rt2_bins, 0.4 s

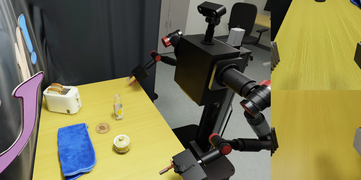R 367 -409 103, 79 -1 -61, -2 -100 -1, 70. L 435 400 94, 92 -1 -38, -1 -100 1, 70. Base. Head 0 26. Camera 683 748 847, -25 -79 -56, -95 30 0

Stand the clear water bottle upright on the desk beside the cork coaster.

0 128 128 128 128 128 128 0 128 128 128 128 128 128 0 143 133 128 128 128
